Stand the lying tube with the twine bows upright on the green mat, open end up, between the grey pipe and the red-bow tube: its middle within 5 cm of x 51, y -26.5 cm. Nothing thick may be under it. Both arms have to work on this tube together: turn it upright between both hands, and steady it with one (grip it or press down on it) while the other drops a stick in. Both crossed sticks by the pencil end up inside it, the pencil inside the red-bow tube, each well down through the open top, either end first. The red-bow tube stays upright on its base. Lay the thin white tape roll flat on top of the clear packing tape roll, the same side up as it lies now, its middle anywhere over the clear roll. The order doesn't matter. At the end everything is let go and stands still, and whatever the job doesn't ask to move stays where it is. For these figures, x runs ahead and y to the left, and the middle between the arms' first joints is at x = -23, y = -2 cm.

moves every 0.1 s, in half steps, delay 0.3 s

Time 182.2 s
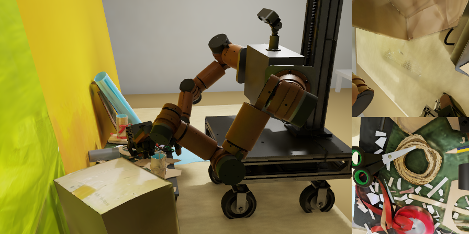C520 R449726714498600508595504469000e521652793 L492682622554580474421559519151e547660569

R494498497497500494500
R496498500497500494500
R494498499499500494500
R494500499499500494500
R496498500496500496500e503504506
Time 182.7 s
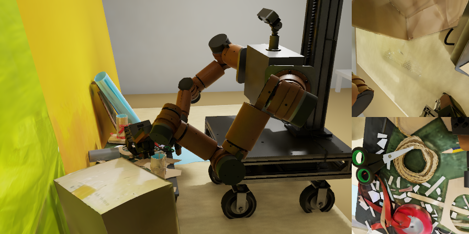C520 R448725714503600507595499469010e519650794 L492682622554580474421559519151e547660569

Re506506505
hold
R500500498
R500502498
R500504500
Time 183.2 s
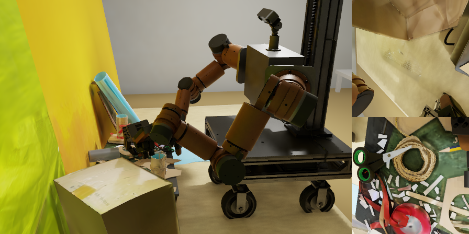C520 R448725714507600505595495469010e519650796 L492682622554580474421559519151e547660569

hold
hold
hold
hold
R500502498
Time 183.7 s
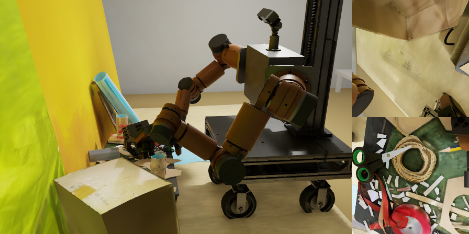C520 R448726714507600505595495470010e519650795 L492682622554580474421559519151e547660569

R500502498502502500500
R500502496
R499504494
R498504498
R500502500
R500504500
R500504500
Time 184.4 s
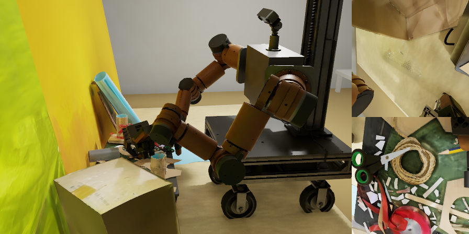C520 R447726713507600506595495469010e520651794 L492682622554580474421559519151e547660569

hold
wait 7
R500500500500496500500
R500500500500492500500
R498500502500490500500
R498500502500488500500
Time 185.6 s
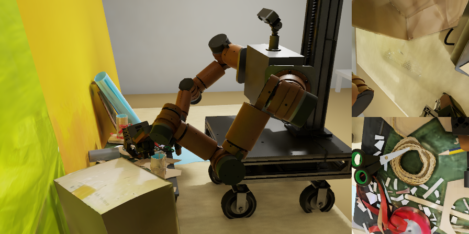C520 R448727713507600506595495469010e520651794 L492682622554580474421559519151e547660569

R500500502500488500500
R500500502500488500500
R498500500500488500500
R498500502502488500500
R498500502502488500500
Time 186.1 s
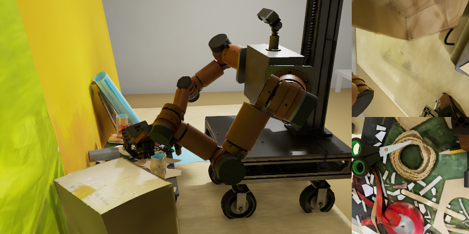C520 R448727713507600506598495480010e517649799 L492682622554580474421559519151e547660569

R498500502500490500500e498502518
R498500502500490502500e498502518
R500500500500488500500
R500500502502488500500
R498500502500488500500
